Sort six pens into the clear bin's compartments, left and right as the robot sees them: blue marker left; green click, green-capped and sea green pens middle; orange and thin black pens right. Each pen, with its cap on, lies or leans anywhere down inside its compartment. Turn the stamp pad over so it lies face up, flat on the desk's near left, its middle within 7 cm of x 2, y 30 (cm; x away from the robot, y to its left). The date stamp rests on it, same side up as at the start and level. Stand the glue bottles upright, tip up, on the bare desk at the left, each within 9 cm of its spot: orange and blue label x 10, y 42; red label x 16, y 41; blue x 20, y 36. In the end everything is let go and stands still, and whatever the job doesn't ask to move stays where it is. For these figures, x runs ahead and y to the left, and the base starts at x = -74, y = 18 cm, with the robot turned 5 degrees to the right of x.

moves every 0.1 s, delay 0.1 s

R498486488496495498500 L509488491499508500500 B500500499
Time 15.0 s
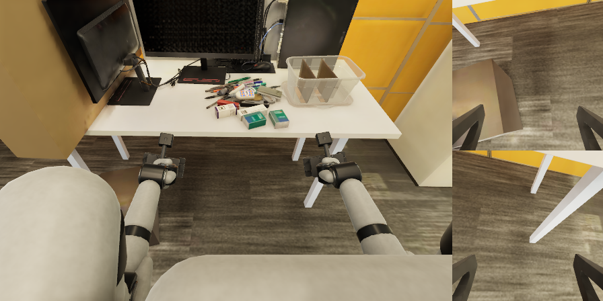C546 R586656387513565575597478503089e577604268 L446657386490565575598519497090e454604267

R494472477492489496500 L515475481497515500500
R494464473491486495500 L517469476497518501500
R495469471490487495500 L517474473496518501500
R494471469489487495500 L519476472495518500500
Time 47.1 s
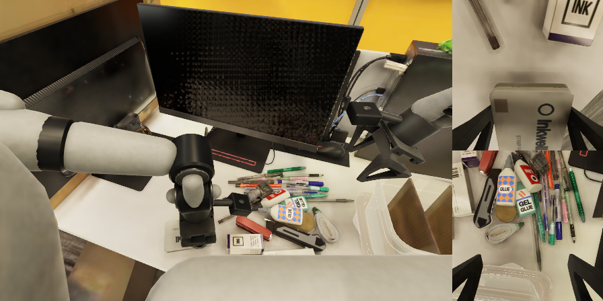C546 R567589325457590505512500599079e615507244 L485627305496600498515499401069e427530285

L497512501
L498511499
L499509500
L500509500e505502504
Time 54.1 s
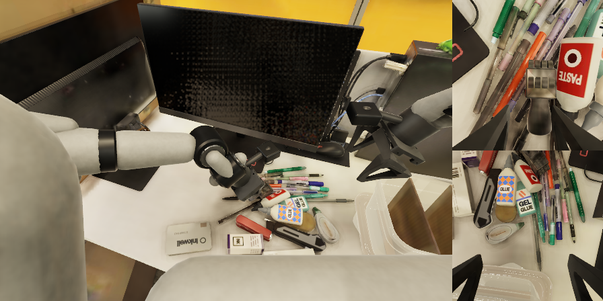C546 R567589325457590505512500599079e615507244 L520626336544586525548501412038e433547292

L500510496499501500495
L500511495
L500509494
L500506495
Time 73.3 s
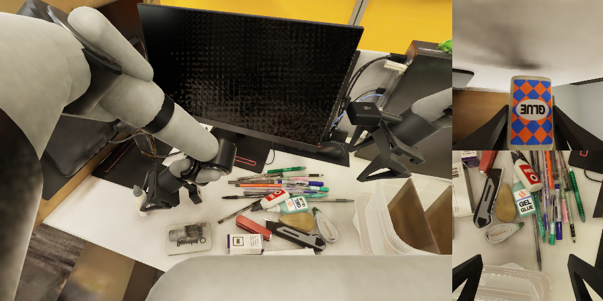C546 R567589325457590505512500599079e615507244 L448626323427567485520500402041e461524302

L499506502
L500503503
L500502503
L501502503
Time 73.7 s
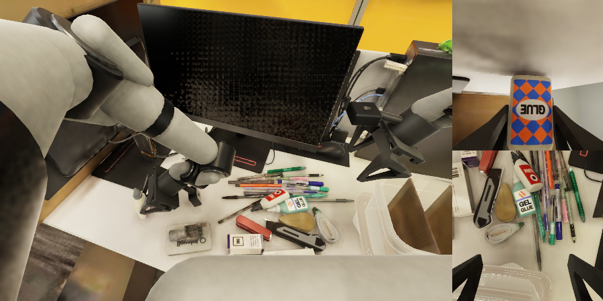C546 R567589325457590505512500599079e615507244 L448627322427567485521500402041e461526303

L500502503
L500502503
L500502502
hold
hold
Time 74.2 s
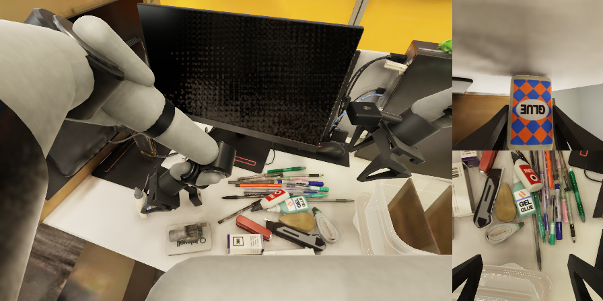C546 R567589325457590505512500599079e615507244 L448627323427567486519500402041e461526303

hold
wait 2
L500500500500500500514
L500500500500500500511
L500500500500500500506
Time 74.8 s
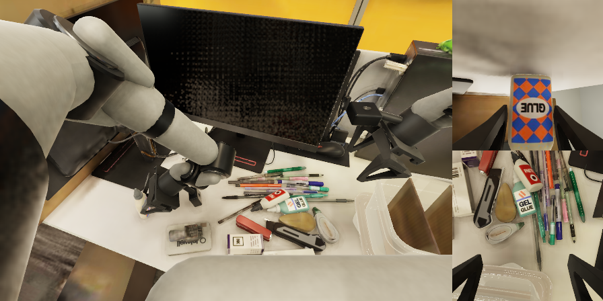C546 R567589325457590505512500599079e615507244 L448627323427567486519500402052e461526303

hold
hold
hold
L514483503
L528465505
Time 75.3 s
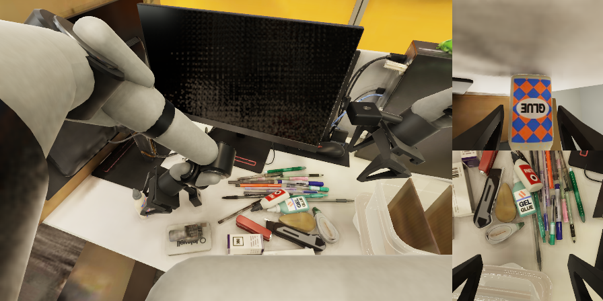C546 R567589325457590505512500599079e615507244 L448626323426566487518501402052e462525303

L538462506501499494500
L539471505502497488500
L530485501502495484500
L521494499502494482500e486480489
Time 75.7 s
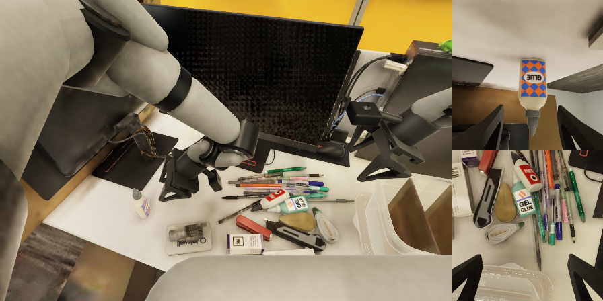C546 R567589325457590505512500599079e615507244 L463615326434574489518501402052e466515301

L518498499502494482500e485483488
L520496502503495482500
L520498502503494482500
L520499501502494482500
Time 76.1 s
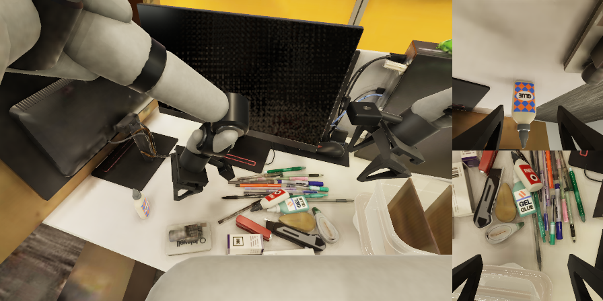C546 R567589325457590505512500599079e615507244 L471615326456589487524498403052e459509297

L520499501502495481500
L520500498502495481500
L521500499502494482500
L521500500502494482500
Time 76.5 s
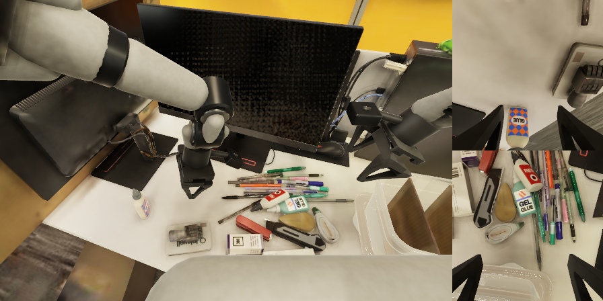C546 R567589325457590505512500599079e615507244 L481615327484598489529495405052e449508292

L521500500502495481500
L521499500502495481500
L521499500501495481500
L522499500501495481500
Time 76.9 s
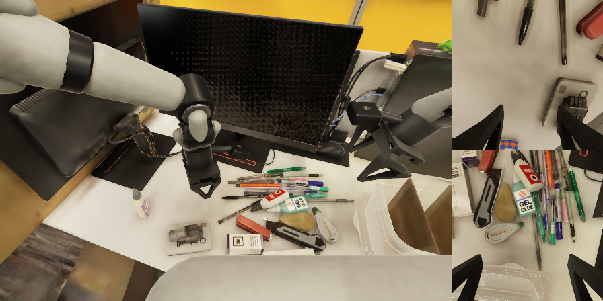C546 R567589325457590505512500599079e615507244 L490615327511599493532490406052e441510288

L521499500502495482500
L521498500502495482500
L521498501502495481500
L520498501502494481500
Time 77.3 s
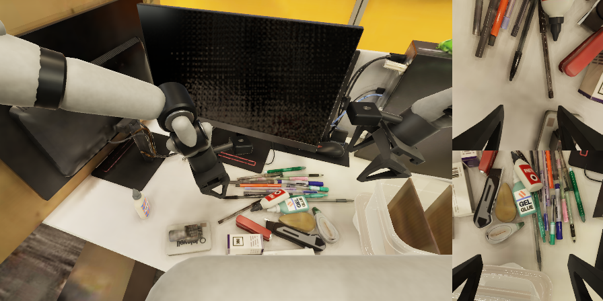C546 R567589325457590505512500599079e615507244 L498616328533594496533485407052e435513285

L520499501501494482500
L521498501501495482500
L522497502502495481500e485521494
L521498501502495481500e485523494
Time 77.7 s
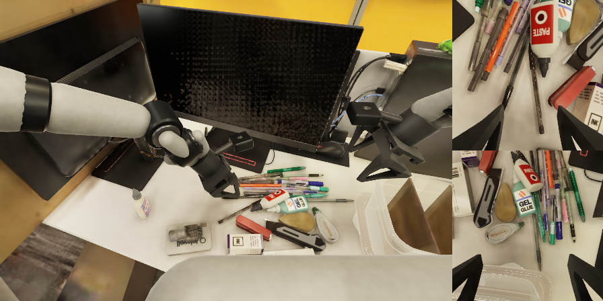C546 R567589325457590505512500599079e615507244 L509615328560580503534478409052e429520283

L520502501502495482500
L521503501502495483500
L513500502501497490500
L509504502500499495500
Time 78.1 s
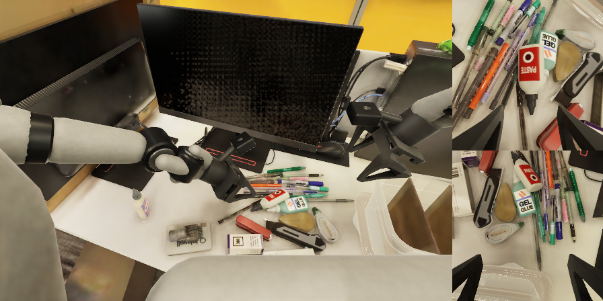C546 R567589325457590505512500599079e615507244 L517616327576565508533472410052e426528283

L511506504501499497500
L512507503501499497500
L513504501500500497500
L510502503
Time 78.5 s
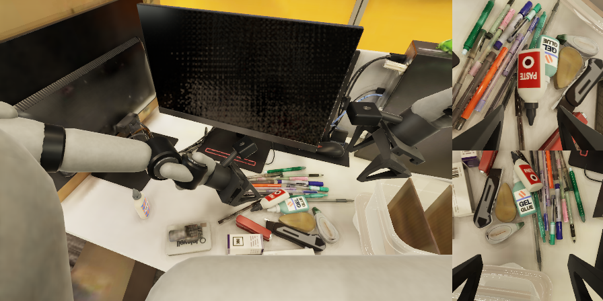C546 R567589325457590505512500599079e615507244 L520619328577563509534471410052e427532284

L508502504501499498500
L508502503
L507502503501500498500
L507501504
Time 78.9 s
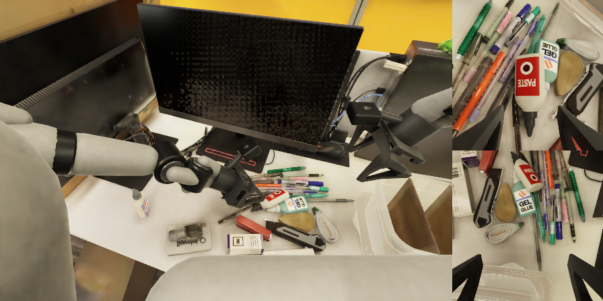C546 R567589325457590505512500599079e615507244 L522620328578562509534471410052e428535286

L506500503501499498500
L504499503
L501499503
L501498503
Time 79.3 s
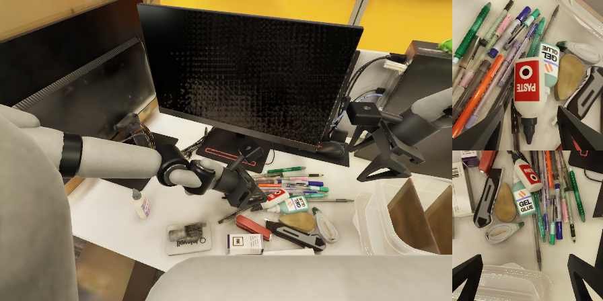C546 R567589325457590505512500599079e615507244 L524621328579560510534471411052e428536287

L501497503
L501497503
L501498502
hold
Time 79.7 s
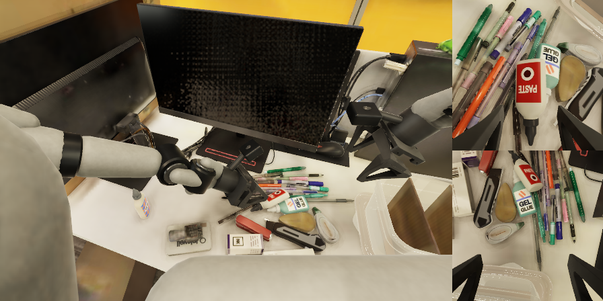C546 R567589325457590505512500599079e615507244 L524621329579560511534471410052e429537287

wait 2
L508507501499500500495
L514513501499499500495
L514513499
L512511497
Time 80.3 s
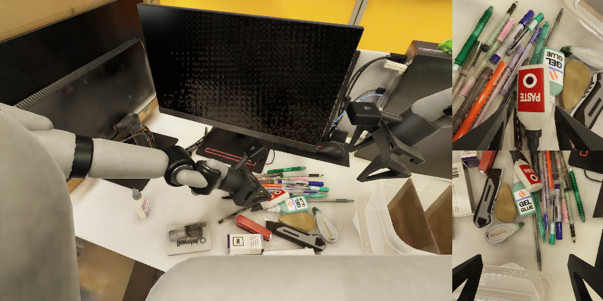C546 R567589325457590505512500599079e615507244 L528623330579560511534471411047e430540289

L509510500
L509509500
L507508500
L503505500
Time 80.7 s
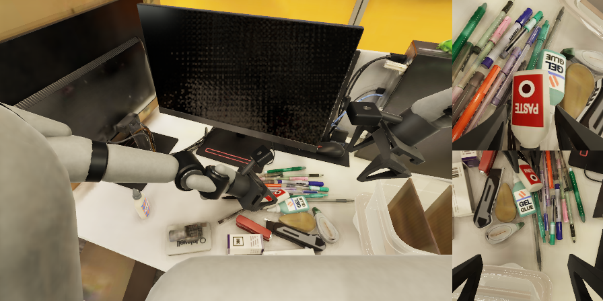C546 R567589325457590505512500599079e615507244 L531627330580560511535471411047e433543291

L502505500
L503506500
L505507500
L506507500
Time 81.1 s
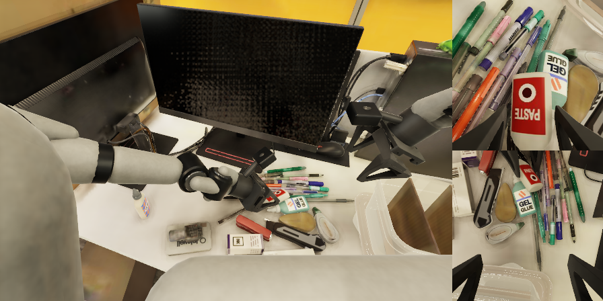C546 R567589325457590505512500599079e615507244 L533629330580559511534471411047e434545292

L503505500
L501503499
L499502500
L499502500
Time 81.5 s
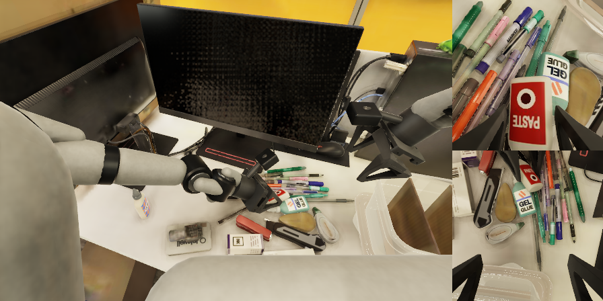C546 R567589325457590505512500599079e615507244 L535629330580559511534471411047e435547292

L498502500
L499502499
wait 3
L499501500500499500494
L499500500500499500494
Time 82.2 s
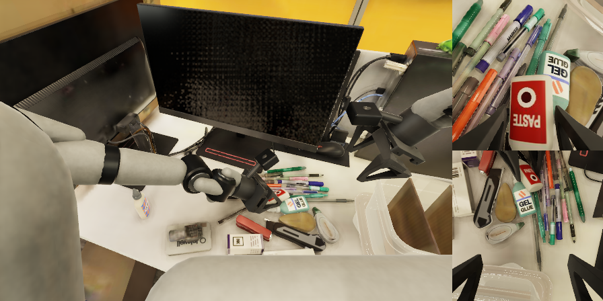C546 R567589325457590505512500599079e615507244 L534630330579560511535471411045e435547292

L500500499500500500488
L500500500500500500488
L500500500500500500488
L500500499500500500494
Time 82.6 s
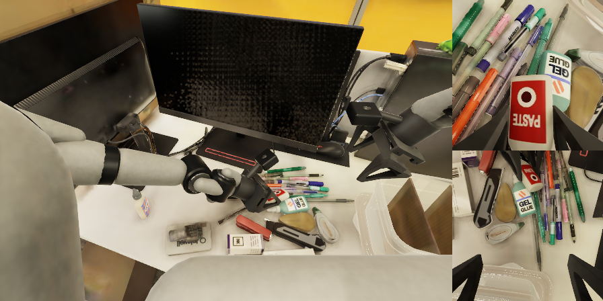C546 R567589325457590505512500599079e615507244 L534630330579560512535471411040e435547292

L500500500500500500494
L494489500500500500494
L490477499500500500504
L487470500
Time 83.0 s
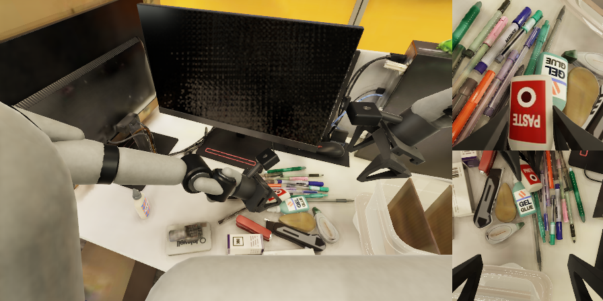C546 R567589325457590505512500599079e615507244 L534627330579560511534471411040e434545292

L484471502
L490482501
L496494500
L499500498
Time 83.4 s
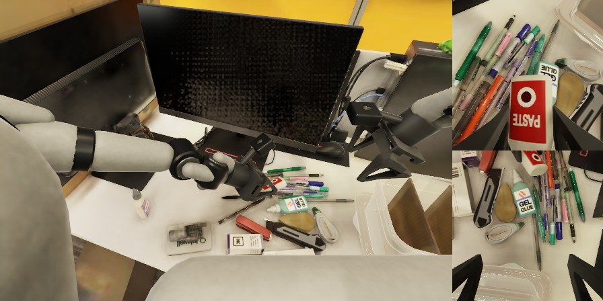C546 R567589325457590505512500599079e615507244 L530618331579560513535473410040e431537289

hold
hold
hold
hold
hold
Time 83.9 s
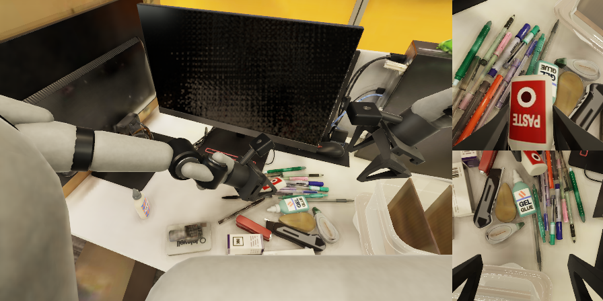C546 R567589325457590505512500599079e615507244 L530618331579560513535472411040e431536289

hold
L491496501499502507500
L482492502499505515500
L478485506501506517500
L479484506501506517500
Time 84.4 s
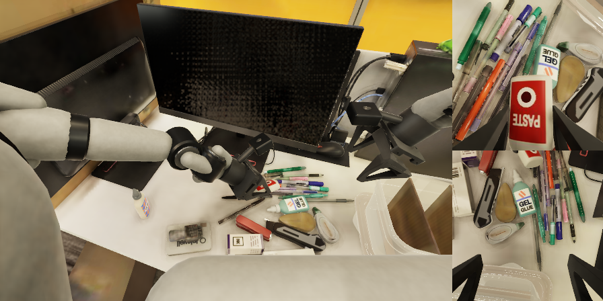C546 R567589325457590505512500599079e615507244 L525617330570571508535475410040e431531289

L479486505501506517500
L480487505501507517500
L480488505501507517500
L481490504501507518500
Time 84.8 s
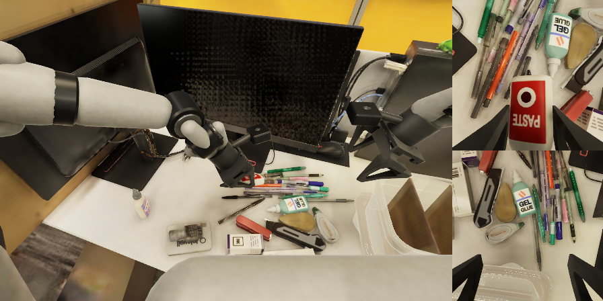C546 R567589325457590505512500599079e615507244 L514611332549587501533483407040e435519288

L478493505501506518500
L478495505501507518500e512488504
L477497506501507518500e513491505
L477498505500507518500
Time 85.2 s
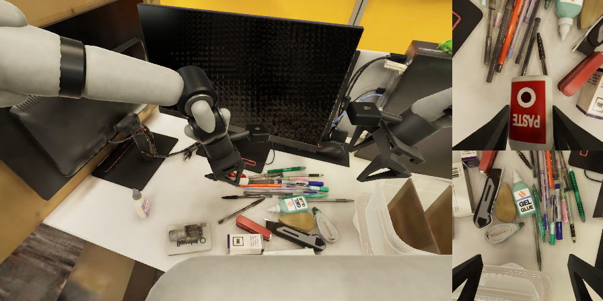C546 R567589325457590505512500599079e615507244 L504610332527596497529489405040e439514289

L478498507501507518500
L477501506501507518500
L475504505500507518500
L475503507501507518500
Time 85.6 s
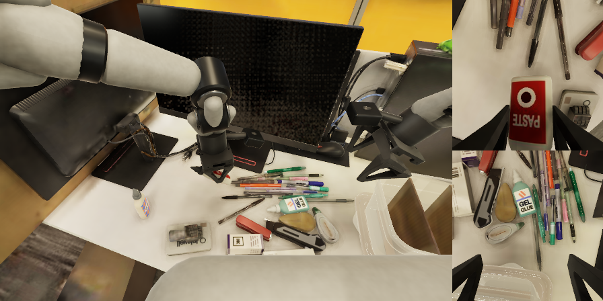C546 R567589325457590505512500599079e615507244 L494610334503600495523495403040e445510292

L476503507501507518500
L477503506500507518500
L477503506500508518500
L476503507501508519500
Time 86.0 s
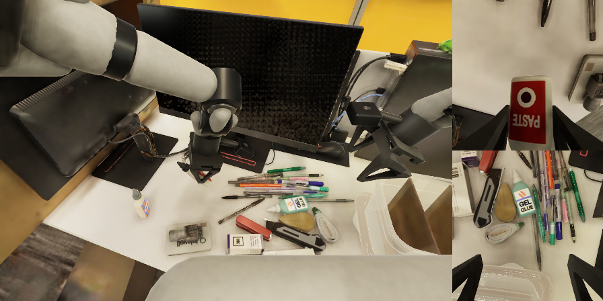C546 R567589325457590505512500599079e615507244 L483612335477597494515498401040e453508294

L476503507501507519500
L477503508501507518500
L477502508500508518500
L476502507500508518500
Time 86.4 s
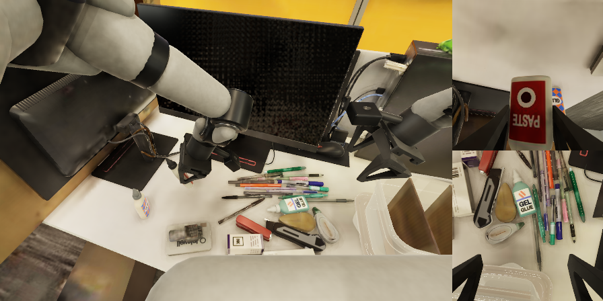C546 R567589325457590505512500599079e615507244 L472614336452588497507500400040e462509297

L477503508501508518500e519510508
L477504508501507518500
L481513504500506514500
L486518502499505509500
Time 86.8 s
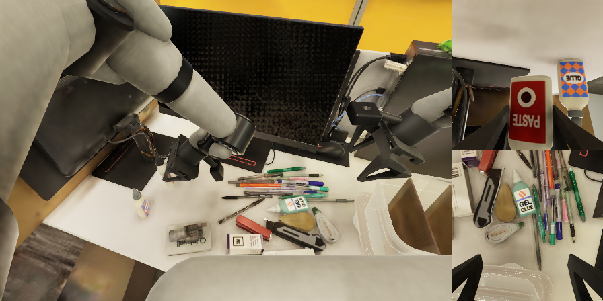C546 R567589325457590505512500599079e615507244 L460616338430571502498500400040e469513300

L490517504500504506500
L491513505501503505500
L495509504500503504500
L499508503500502502500
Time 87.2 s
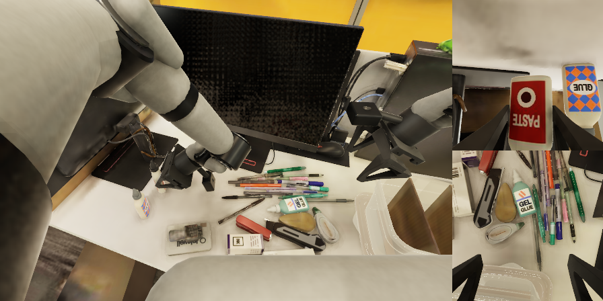C546 R567589325457590505512500599079e615507244 L456622338425567502496499400040e471519303

L501508504e495510502
L500508503e493510502
L500509500
L499508502
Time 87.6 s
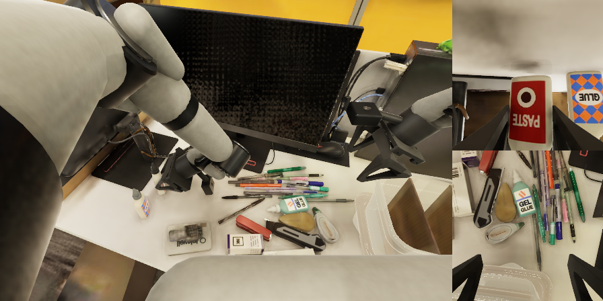C546 R567589325457590505512500599079e615507244 L455625339424565503494498400040e471523304

L500508503
L501505503
L502502503
L502501504
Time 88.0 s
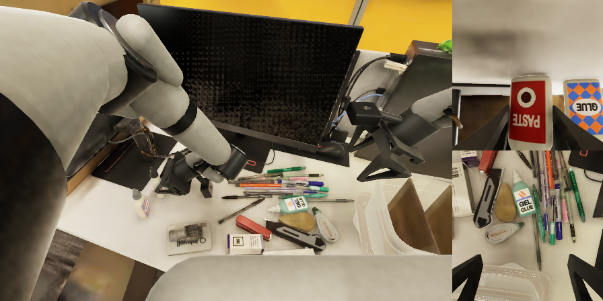C546 R567589325457590505512500599079e615507244 L454627338424565502495498400040e470525304

L502501504
L502500503
L501500502
L501500502
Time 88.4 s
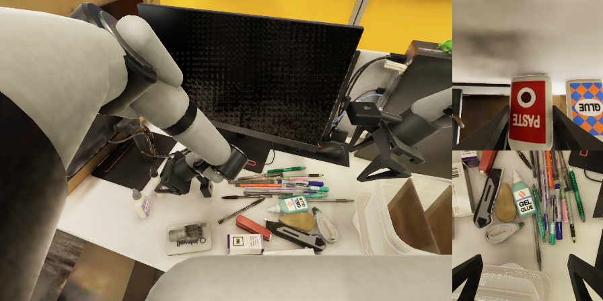C546 R567589325457590505512500599079e615507244 L454627339424565503495498400040e470525304

hold
hold
hold
L500500500500501500514
L500500500500501500512
